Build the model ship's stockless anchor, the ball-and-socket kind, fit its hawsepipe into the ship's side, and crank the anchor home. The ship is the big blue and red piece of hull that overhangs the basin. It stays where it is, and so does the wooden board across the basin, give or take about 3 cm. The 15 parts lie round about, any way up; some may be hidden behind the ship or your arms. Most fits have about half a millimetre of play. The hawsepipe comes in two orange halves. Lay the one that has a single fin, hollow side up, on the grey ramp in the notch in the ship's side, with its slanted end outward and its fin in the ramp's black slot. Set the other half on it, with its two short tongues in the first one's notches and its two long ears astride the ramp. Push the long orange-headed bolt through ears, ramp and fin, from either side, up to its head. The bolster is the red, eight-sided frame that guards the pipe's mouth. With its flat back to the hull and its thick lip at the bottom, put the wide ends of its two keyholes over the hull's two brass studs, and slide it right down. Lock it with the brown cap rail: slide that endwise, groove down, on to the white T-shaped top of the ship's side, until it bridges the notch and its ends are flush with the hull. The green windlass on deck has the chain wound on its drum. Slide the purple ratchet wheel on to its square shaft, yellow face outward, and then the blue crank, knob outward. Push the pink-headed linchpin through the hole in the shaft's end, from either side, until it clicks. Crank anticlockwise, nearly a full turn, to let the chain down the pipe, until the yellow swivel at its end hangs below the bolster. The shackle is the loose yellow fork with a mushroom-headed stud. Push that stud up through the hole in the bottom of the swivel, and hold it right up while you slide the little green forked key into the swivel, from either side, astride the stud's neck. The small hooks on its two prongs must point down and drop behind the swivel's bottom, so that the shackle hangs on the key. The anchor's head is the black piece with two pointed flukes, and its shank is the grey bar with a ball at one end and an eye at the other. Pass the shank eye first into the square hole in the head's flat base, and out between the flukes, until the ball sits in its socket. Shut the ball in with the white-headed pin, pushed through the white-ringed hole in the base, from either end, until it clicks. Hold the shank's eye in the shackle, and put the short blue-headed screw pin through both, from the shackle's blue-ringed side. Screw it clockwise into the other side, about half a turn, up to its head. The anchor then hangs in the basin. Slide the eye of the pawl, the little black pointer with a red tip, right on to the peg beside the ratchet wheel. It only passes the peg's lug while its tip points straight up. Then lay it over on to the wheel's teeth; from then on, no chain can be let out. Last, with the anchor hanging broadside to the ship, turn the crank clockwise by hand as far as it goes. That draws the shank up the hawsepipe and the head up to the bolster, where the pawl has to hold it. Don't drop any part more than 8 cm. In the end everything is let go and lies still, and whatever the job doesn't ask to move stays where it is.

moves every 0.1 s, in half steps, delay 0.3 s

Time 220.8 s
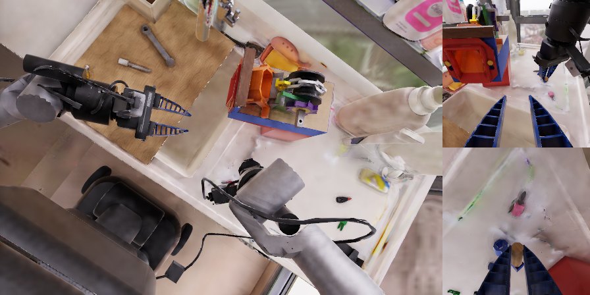C580 R550680245516599503473502596016e564579192 L504650281597517483483500402033e376651270

R513482549517530520490
R509486545517530520490
R504490536514530522490
R499492533514530522490
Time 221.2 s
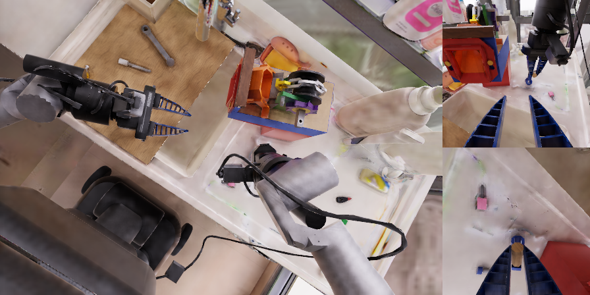C580 R552675257504599513493488599016e564578190 L504650281597517483483500402033e376651270

R496494527514530522490
R494496521512528524490
R495498515512528524490
R493500514512530524490
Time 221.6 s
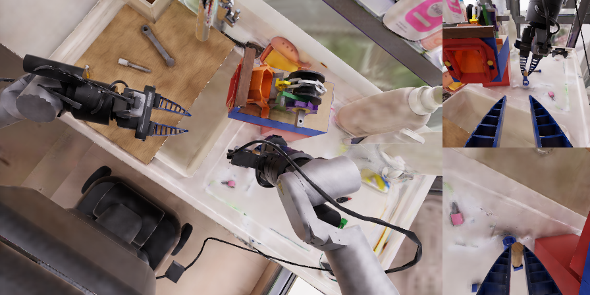C580 R552673266491596525520477595016e565579187 L504650281597517483483500402033e376651270

R495504510512530524490
R497504508512530524490
R500506506513530521490
R502506506514530520490
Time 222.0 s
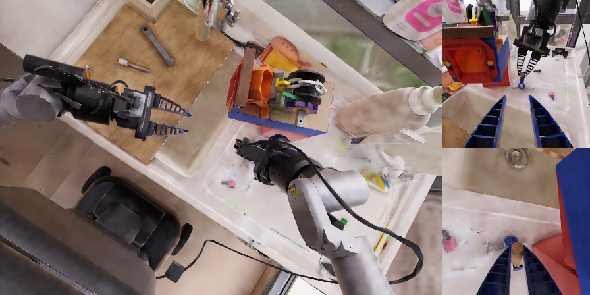C580 R550673269482592535541475588016e565580184 L504650281597517483483500402033e376651270

R510506505514530520490
R518506503516530518490
R531504505520530514490
R537504503522530513490
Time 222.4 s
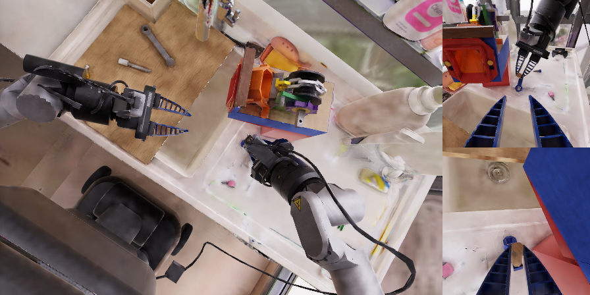C580 R550673272476583550565475572016e565582177 L504650281597517483483500402033e376651270

R544504499522530510490
R550504497523528509490
R549504487525528510490
R554506477523530512490
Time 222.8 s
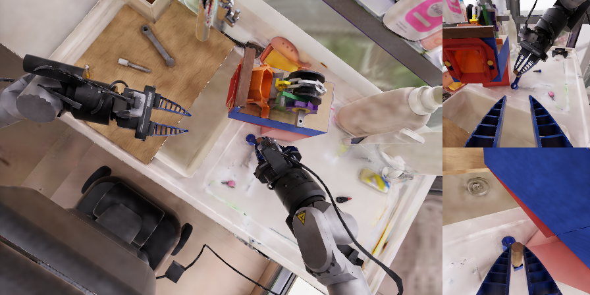C580 R556673274481572567582474552016e564585170 L504650281597517483483500402033e376651270

R545510464523530515490
R536510456524530516490
R526512441523532520490
R517514430519532523490
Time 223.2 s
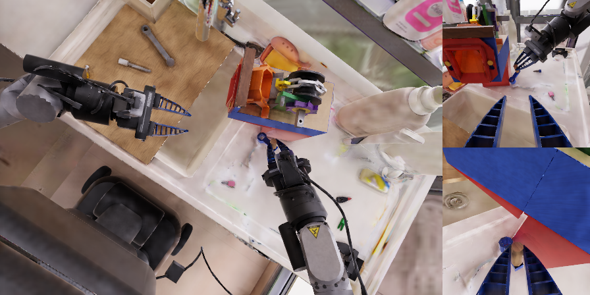C580 R565673272490557582591472531016e561593160 L504650281597517483483500402033e376651270

R501514428518530524490
R492512426516530525490
R494508453510518515490
R489506454506516513490
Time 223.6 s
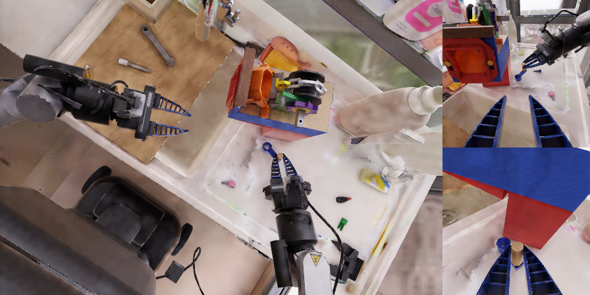C580 R569674262501543590598482507016e550608143 L504650281597517483483500402033e376651270

R486504444510520518490
R483510449507518515490
R484510448507518515490
R480506446509518516490
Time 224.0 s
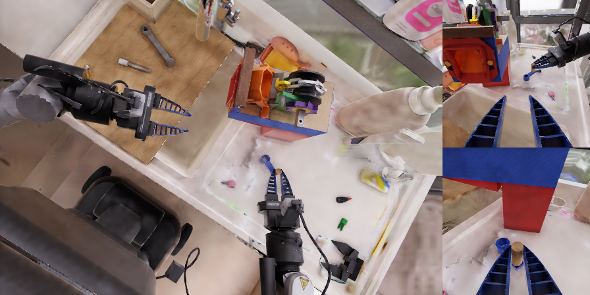C580 R567676251509536593600495492016e536616132 L504650281597517483483500402033e376651270

R480512446506518516490e437500469
R489504472502510509490e471494485
R491504477502508509490
R489502475504508507490
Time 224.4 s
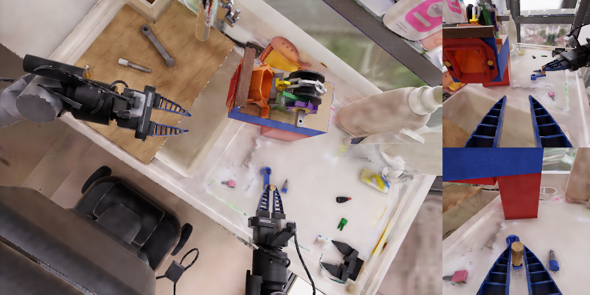C580 R564678240517532593598508479016e522619125 L504650281597517483483500402033e376651270

R488504474504508507490
R490502479502508506490
R493504482501506504490
R493504485501504504490
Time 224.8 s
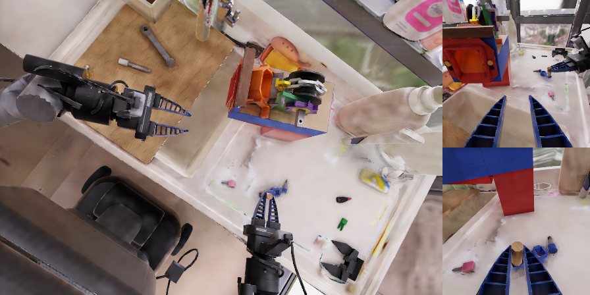C580 R562679235521531593596513474016e516619122 L504650281597517483483500402033e376651270

R493504485501504504490
R494506484501504504490
R493506485500504506490
R497506487498504504490
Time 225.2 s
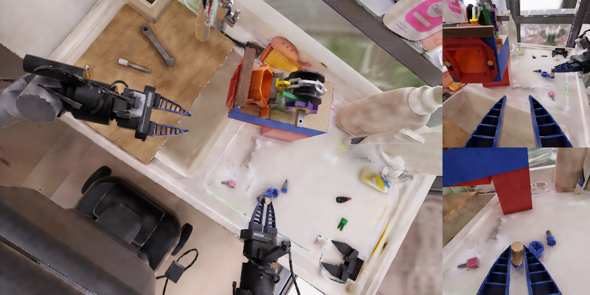C580 R561679232524530592594517470016e511619121 L504650281597517483483500402033e376651270

R496506493
R499506496
R497506497
R497506497
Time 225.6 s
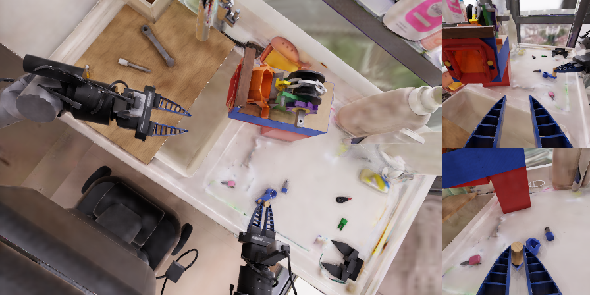C580 R560679229525530592593520468016e508618120 L504650281597517483483500402033e376651270

R497506497
R497506497
R497506497
R497504497
R499504498
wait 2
R497506497499500493490
R493508495495500485490
R495508494496500483490
R493508495496500483490
R493508495496500483490
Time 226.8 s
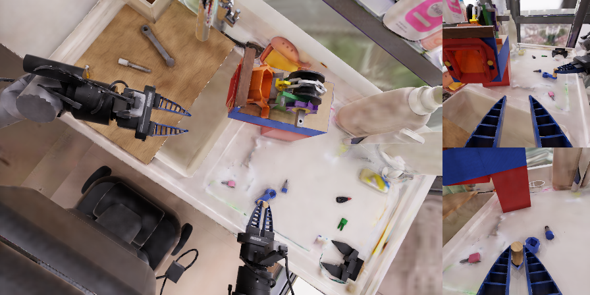C580 R559680229526530592593516468016e506619120 L504650281597517483483500402033e376651270

R493508495496500483490
R496506495498500491527
R497504497499500498527
R502500499500500500521
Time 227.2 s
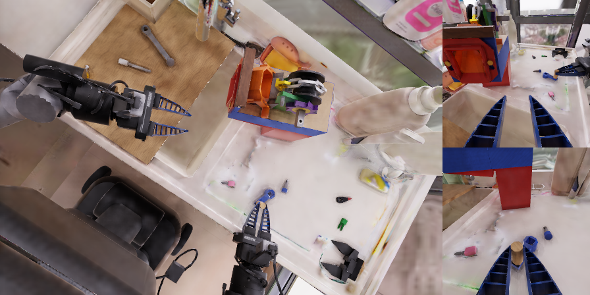C580 R558681228530529591595502468016e501621120 L504650281597517483483500402033e376651270

R501496502500500500505
R503496503
R501494504
R501494504
